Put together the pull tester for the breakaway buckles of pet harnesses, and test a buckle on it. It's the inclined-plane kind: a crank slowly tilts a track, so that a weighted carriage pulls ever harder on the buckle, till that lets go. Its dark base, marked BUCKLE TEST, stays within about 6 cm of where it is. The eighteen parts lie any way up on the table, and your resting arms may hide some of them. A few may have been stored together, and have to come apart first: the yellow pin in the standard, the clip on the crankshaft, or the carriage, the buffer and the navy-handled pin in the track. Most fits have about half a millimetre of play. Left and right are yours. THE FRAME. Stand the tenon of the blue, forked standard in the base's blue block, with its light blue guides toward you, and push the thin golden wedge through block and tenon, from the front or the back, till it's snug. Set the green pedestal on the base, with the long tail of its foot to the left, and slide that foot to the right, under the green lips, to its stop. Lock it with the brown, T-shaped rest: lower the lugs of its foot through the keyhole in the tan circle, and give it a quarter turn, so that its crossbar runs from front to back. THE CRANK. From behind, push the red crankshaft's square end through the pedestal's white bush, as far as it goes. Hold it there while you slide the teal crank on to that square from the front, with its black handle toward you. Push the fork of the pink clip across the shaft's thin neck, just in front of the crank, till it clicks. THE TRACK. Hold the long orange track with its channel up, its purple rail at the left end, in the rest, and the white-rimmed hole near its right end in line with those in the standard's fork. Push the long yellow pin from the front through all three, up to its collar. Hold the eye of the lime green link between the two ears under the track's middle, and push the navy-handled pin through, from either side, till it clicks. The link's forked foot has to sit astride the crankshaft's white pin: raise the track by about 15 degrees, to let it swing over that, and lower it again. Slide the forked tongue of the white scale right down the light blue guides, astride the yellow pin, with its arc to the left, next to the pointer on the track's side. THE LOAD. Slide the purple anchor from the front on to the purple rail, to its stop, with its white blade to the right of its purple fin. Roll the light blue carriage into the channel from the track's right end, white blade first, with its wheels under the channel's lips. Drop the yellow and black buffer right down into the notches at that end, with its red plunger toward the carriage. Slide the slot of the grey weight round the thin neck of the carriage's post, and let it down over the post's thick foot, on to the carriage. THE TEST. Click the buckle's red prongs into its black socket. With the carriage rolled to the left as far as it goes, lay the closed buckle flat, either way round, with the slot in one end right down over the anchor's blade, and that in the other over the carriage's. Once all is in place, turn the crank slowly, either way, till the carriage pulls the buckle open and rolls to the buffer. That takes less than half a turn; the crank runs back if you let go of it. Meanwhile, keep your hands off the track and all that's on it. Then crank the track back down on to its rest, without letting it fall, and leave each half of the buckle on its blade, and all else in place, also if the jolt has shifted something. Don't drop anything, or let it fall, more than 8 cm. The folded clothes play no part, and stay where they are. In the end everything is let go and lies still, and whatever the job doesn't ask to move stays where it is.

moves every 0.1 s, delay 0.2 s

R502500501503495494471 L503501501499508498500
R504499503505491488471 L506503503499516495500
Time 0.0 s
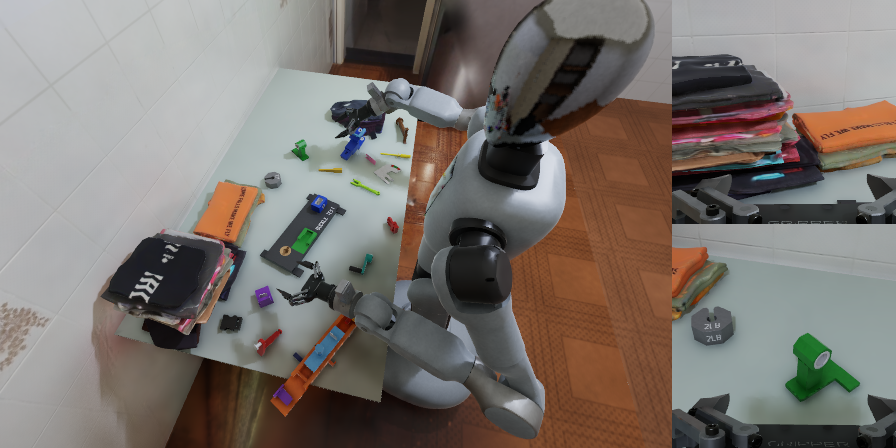C556 R498717517418557500498498600102e637679475 L463716348416526548550499587102e604692263

R507495510507489486479 L509505501498518495500
R510496512507489485495e489450532 L513508503498518495500
R515496516507489485500e488451528 L518512504498518495500
R518493519508489485500 L519512503498518495500
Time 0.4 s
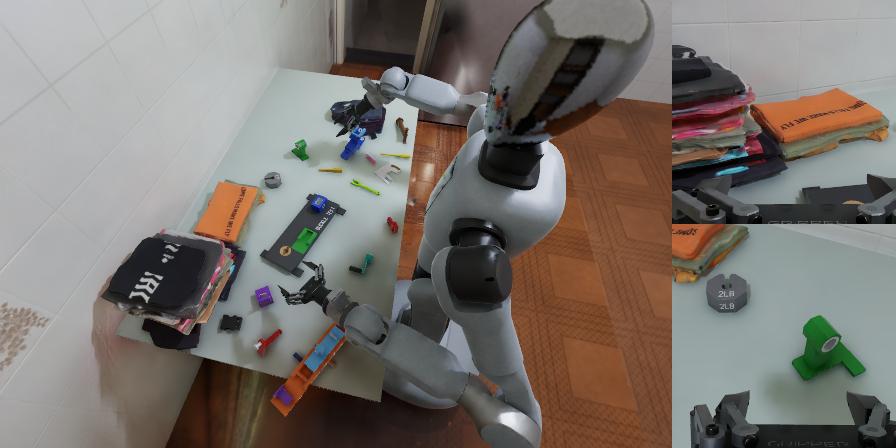C556 R500717518429570494484493598074e634669483 L466717351431531565567496574102e597688253

R519493521507490486500 L520513504498518494500
R518491520506490486500 L519512504498518495500
R519491522507490486500 L517511504498518495500
R518490522507489487500 L514509504498518495500
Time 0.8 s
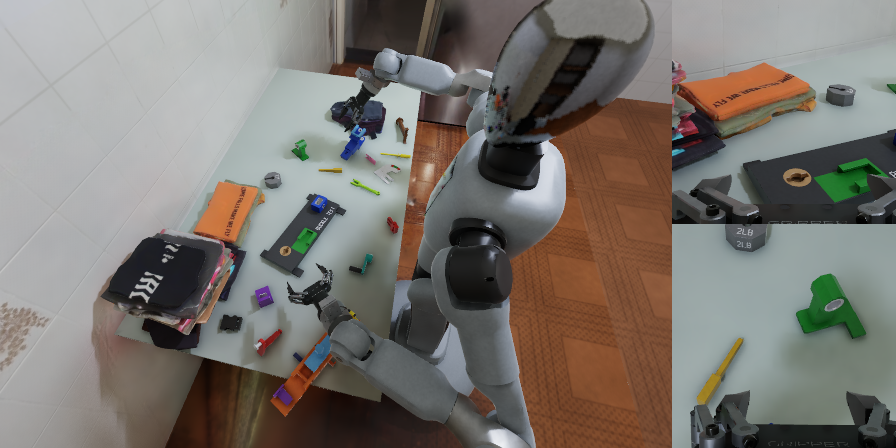C556 R508716524447585491466488593074e627655492 L475721354454537581585491553102e587682243

R517491520506489487500 L510507502498519495500
R515491518505490487500 L506507501498517494500
R508493511503494493500e487486506 L500505498499510497500
R506495509503495494500e491484505 L499503498500503499500
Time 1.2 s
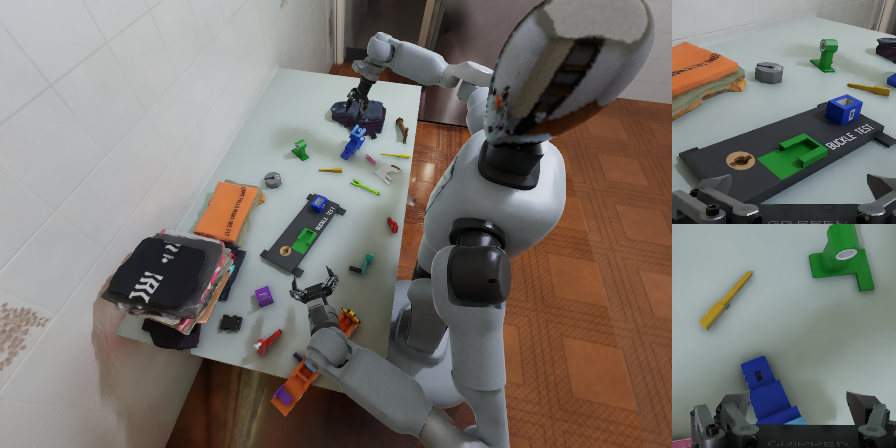C556 R517713533468594493448488585074e619651495 L481724357480541589595485528102e572678237

R513497512505494490500 L501502500
R509495510504494492500
R504497505502496496500
R505497505502496495500
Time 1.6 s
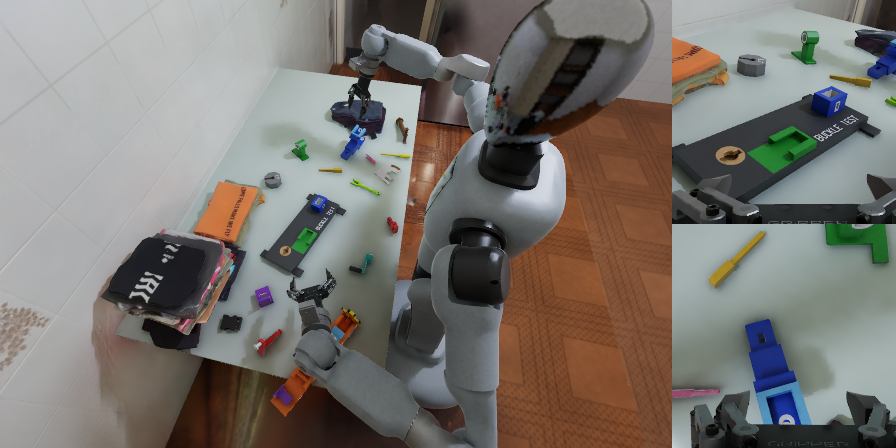C556 R521711537479598496440490579074e613646497 L481725356486542590596484523102e566677236

R506497506503495493500
R506496507503495493500
R506497506503495493500
R504498504502497495500
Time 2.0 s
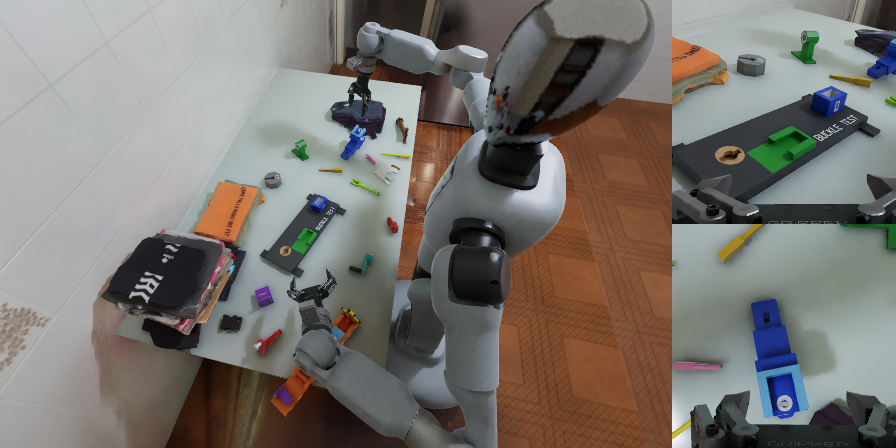C556 R523710539488599499434493575074e610640498 L481725356486542590596484523102e566677236

R503498503504494492500
R504498504506490488500
R501497502504493492500
R500497502501498497500
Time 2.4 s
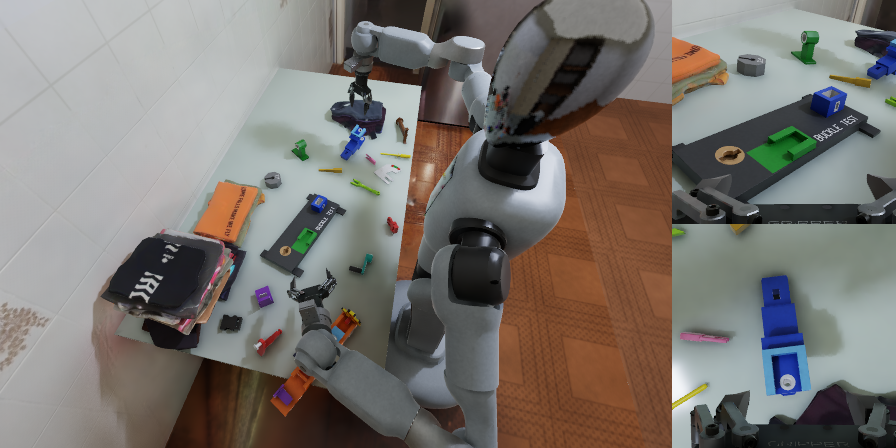C556 R525710541499600503427497569074e606633499 L481725356486542590596484523102e566677236

R502500502
hold
hold
hold
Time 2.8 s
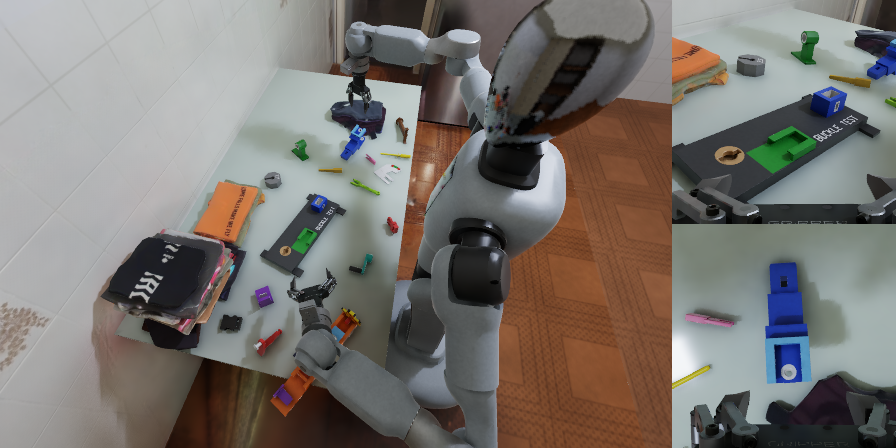C556 R526710541504600505425499566074e602629499 L481725357486542590596484523102e566677236

R496512495500499501494
R493524491500498501494
R495532487499498499495
R495532487
R493532487500499500500e493502500
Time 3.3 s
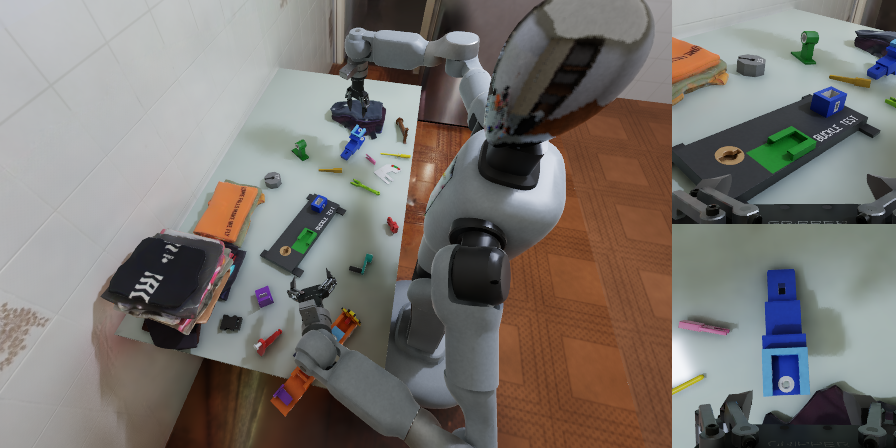C556 R524715539502600505424498565069e602630499 L481725357486542590596484523102e566677236

R494533487e492501500
R496531488500498499500
R495531487
R495533487500498499500
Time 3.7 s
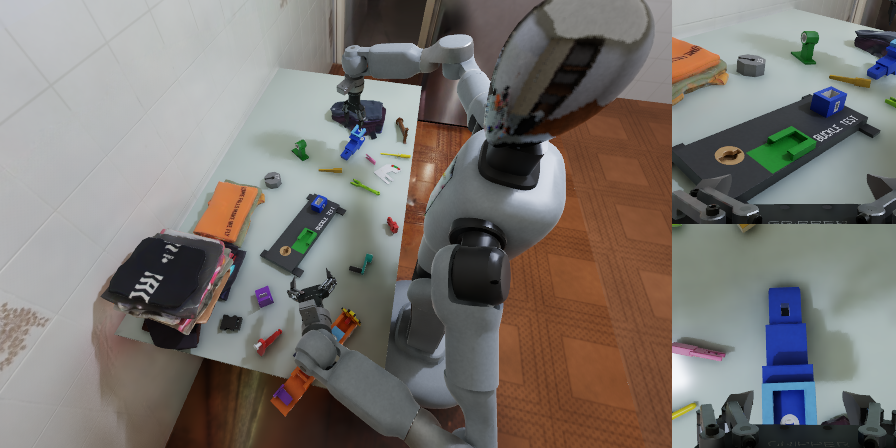C556 R521728535502600505423498564068e599632498 L481725357486542590596484523102e566677236

R495534488
R497533491499499499500
R500529494
R501522498500499499500
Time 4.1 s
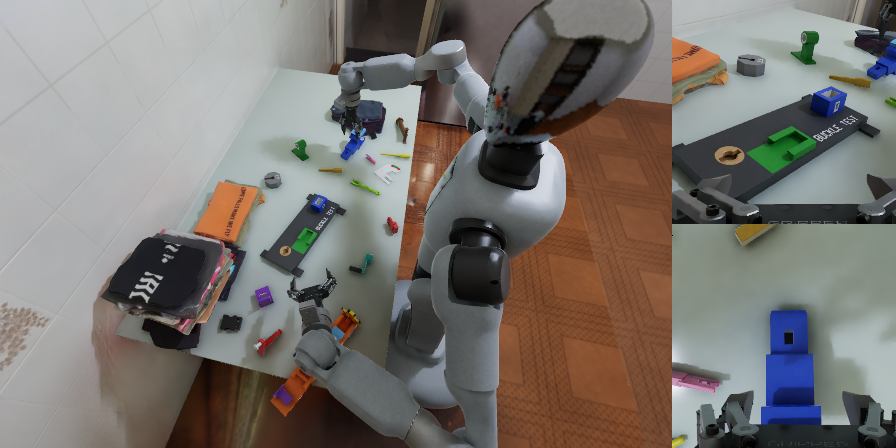C556 R518740530502600505421498562068e595635498 L481725357486542590596484523102e566677236

R501518499
R501516500
R503514500
R503511500
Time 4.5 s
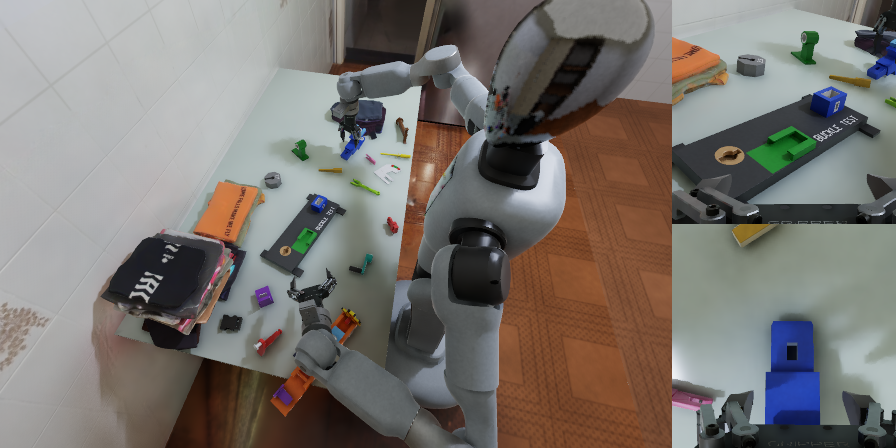C556 R517748529502600505421499561068e592639497 L481725357486542590596484523102e566677236

R502510500
R501509500
R502508500
R502508500
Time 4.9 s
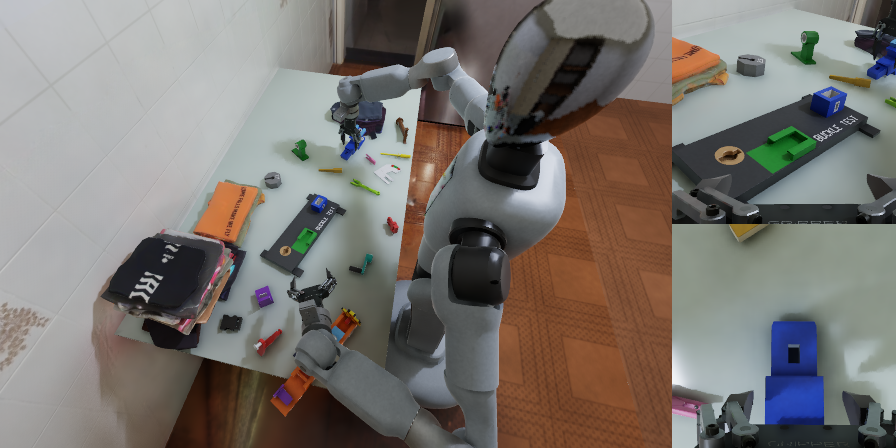C556 R517752529502600505421499561068e591640497 L481725357486542590596484523102e566677236

R502508500
R501506500500500500460
R501503500500500500460
R501501500500500500460
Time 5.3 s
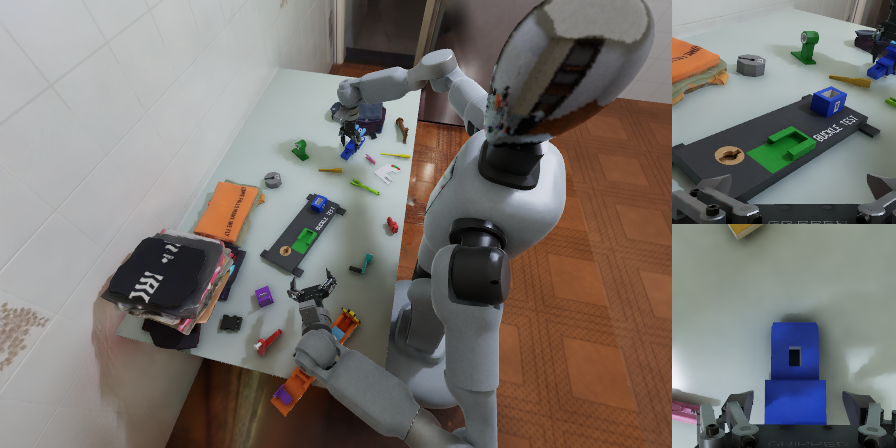C556 R518755529502600505421499561063e591641497 L481725357486542590596484523102e566677236

R501501500500500500460
R501501500500500500460
R501501499500500500460
hold
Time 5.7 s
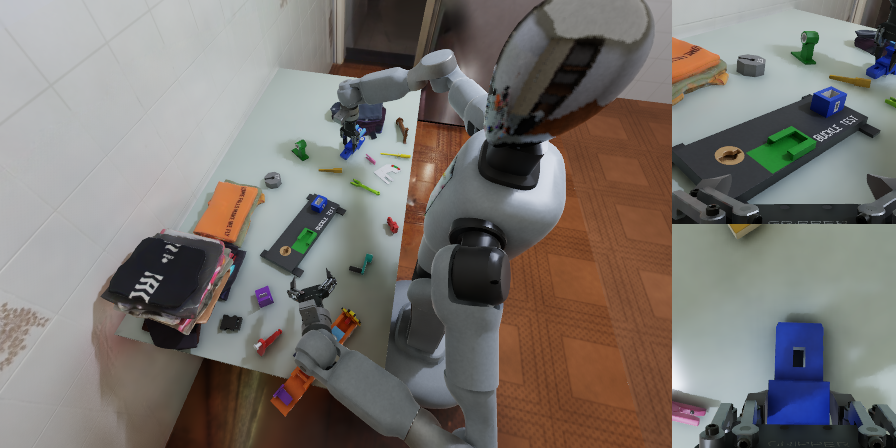C556 R518755529502600505421499561044e591641497 L481725357486542590596484523102e566677236

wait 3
R501486500
R501472500
R500472498504495503490
R502482493508490506490
R506493483510487506490
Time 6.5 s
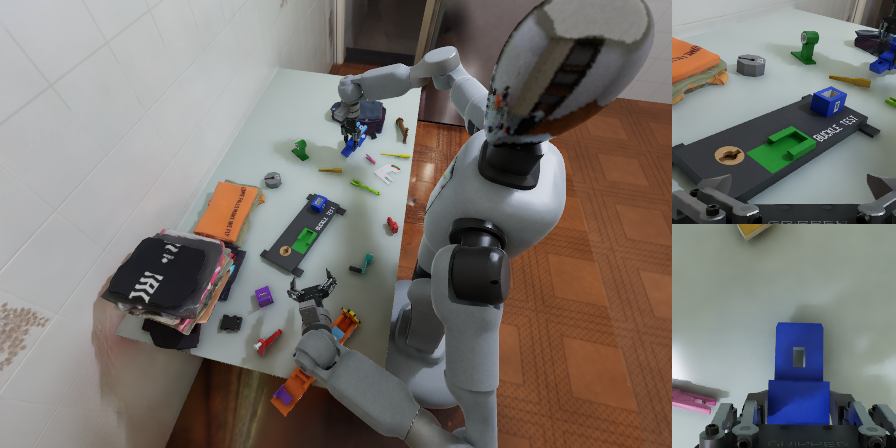C556 R518749529502600506420498560044e594639497 L481725357486542590596484523102e566677236

R506496480511487507490
R503497475511486507490
R503496475512486507490
R500495471512486507490
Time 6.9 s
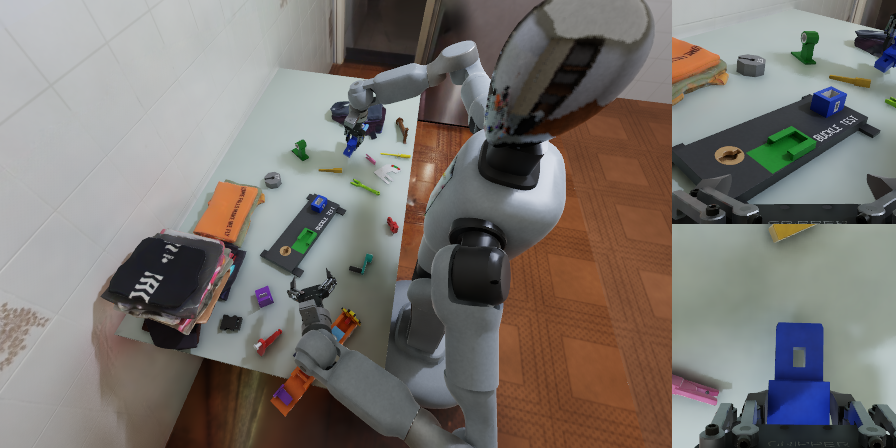C556 R520746525490597521412482545044e607636498 L481725357486542590596484523102e566677236

R500494469512486506490
R495491467512486506490
R493489465513487506490
R490487464513488505490
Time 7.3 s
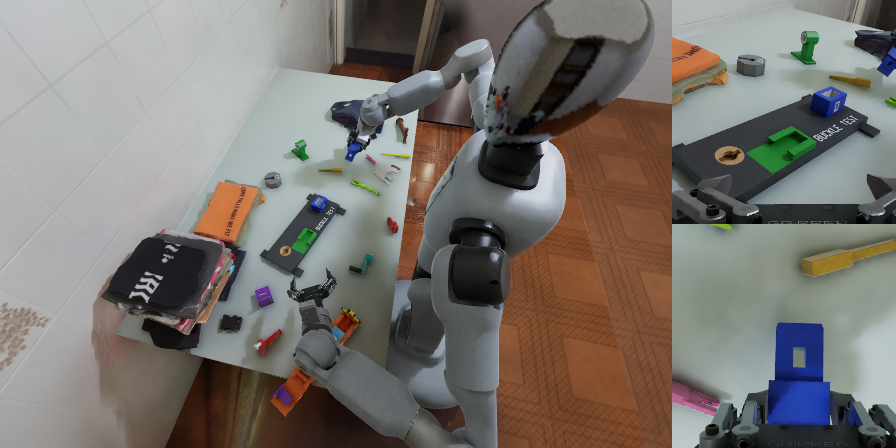C556 R520743516475590536408466522044e616634498 L481725357486542590596484523102e566677236

R489487463511489504490
R486485465511489503490e499520498
R486485466511490503490e506539494
R486487465509492503490
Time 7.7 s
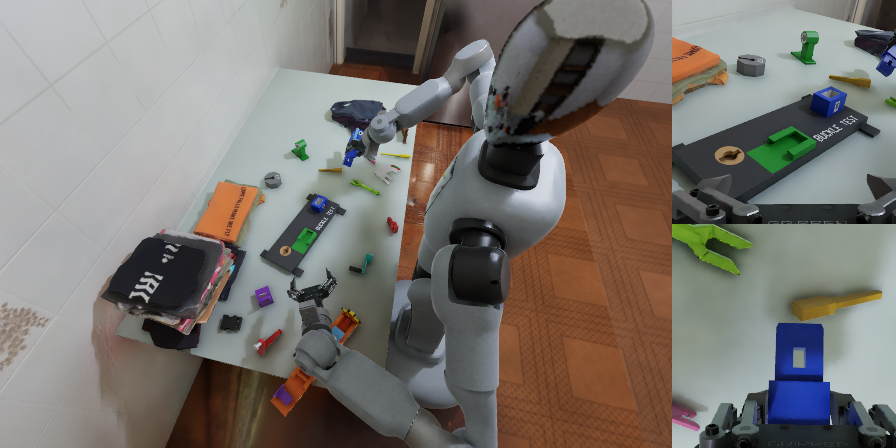C556 R516738503462580547409458499044e617636497 L481725357486542590596484523102e566677236

R487488465508492503490
R484486466508492503490
R484485467508492502490
R482484467509492502490
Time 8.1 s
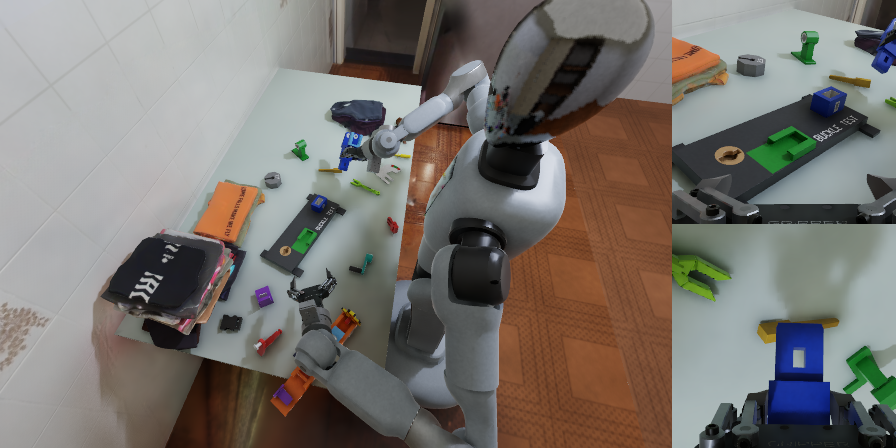C556 R511732491453570554412456481044e617650495 L481725357486542590596484523102e566677236

R483485468509492502490
R482485468509492501490e483530490
R482485469510492501490e485535487
R483487468509493501490
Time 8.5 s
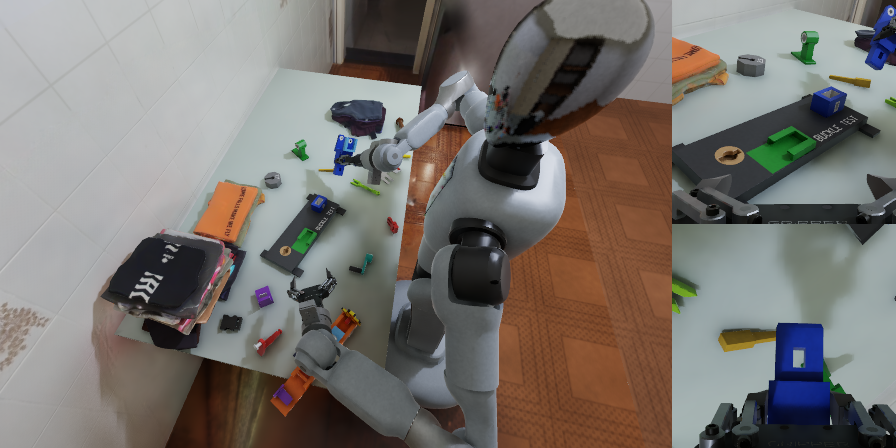C556 R504726479446561557416458465044e610659493 L481725357486542590596484523102e566677236

R484488468508492501490
R482488468509492501490
R485491468510493500490e519578441
R490499470508494499490
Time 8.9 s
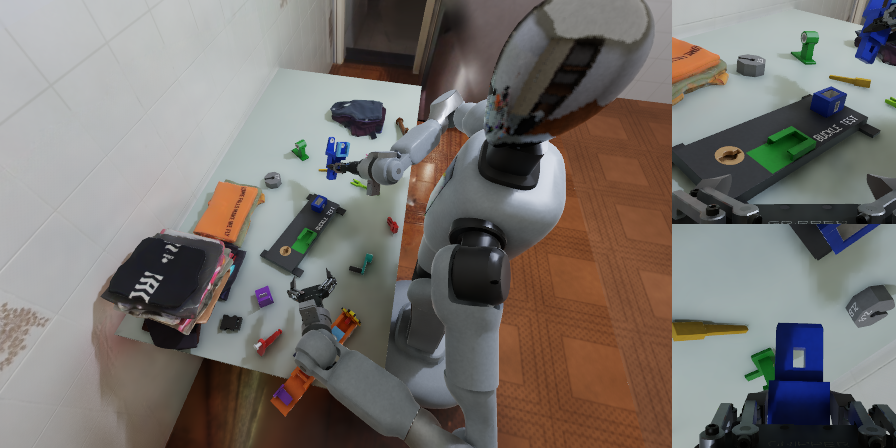C556 R497719466437551559423464448044e606674486 L481725357486542590596484523102e566677236

R485494471510492499490
R482493471513490499490e494521478
R483497471514489499490e498519478
R487507476514488498490
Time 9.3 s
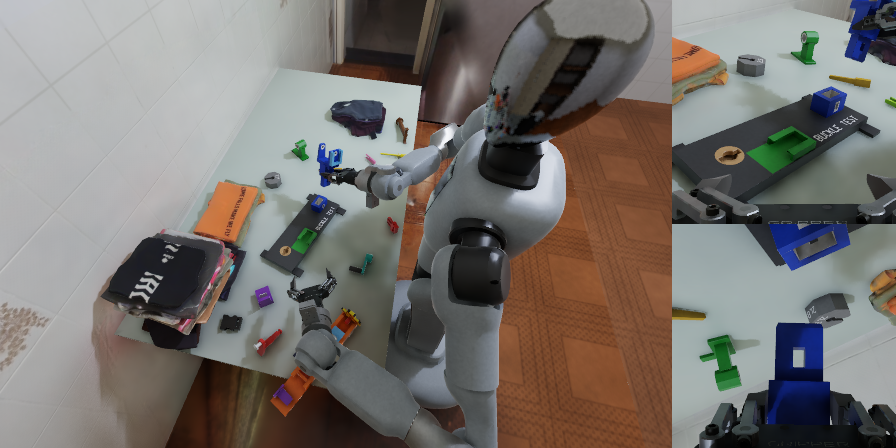C556 R491715454430542558430474434044e608693471 L481725357486542590596484523102e566677236

R488510481514488498490
R492516491515488498490e513500499
R494519498513489498490e518498500
R500520504509494497490
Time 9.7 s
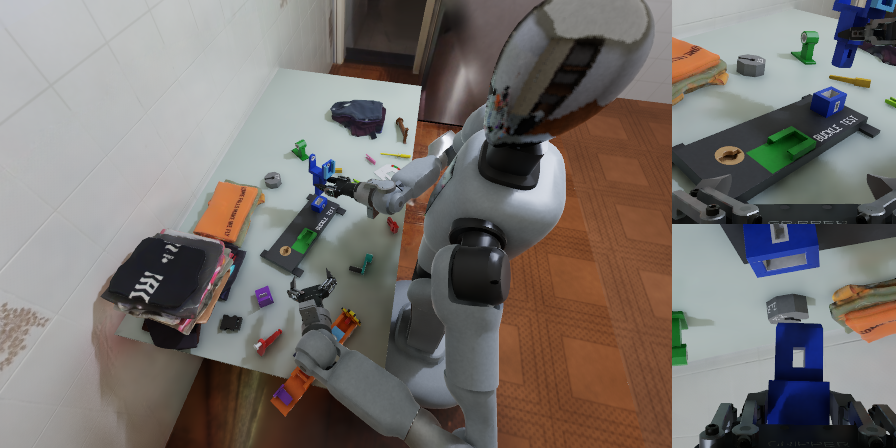C556 R485717444421532552443489419044e608697466 L481725357486542590596484523102e566677236

R500513505505497499490
R499510503503498500490
R500510503e509504494
R500508503e509505492
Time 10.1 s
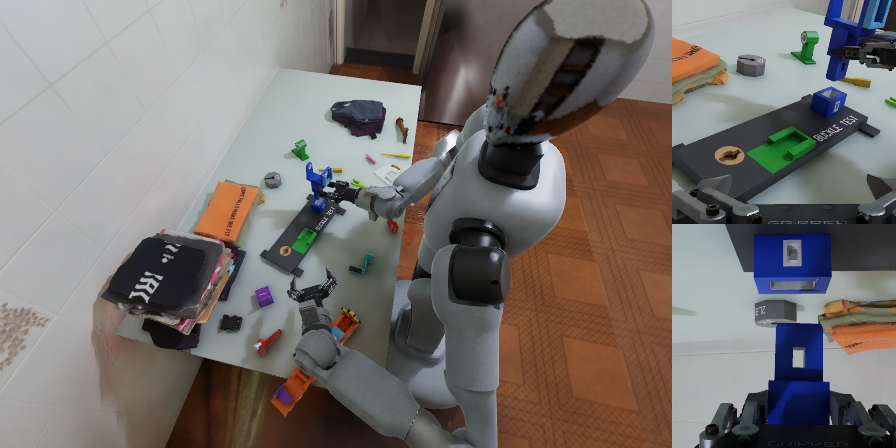C556 R484724444417528547451499413044e613696467 L481725357486542590596484523102e566677236

R500508503501500500490
R499505503
R499505503502499500490
R499506502
